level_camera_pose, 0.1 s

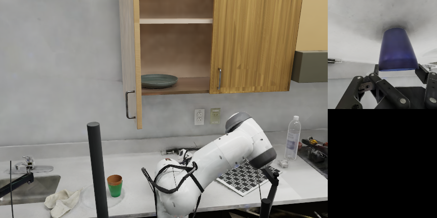R -10 826 1384, -58 55 60, -72 -1 -69, 77. Camera 907, 0 32 95, 100 0 0
R498706596442555560428499431077

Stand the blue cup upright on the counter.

R497708597441553561429501430036
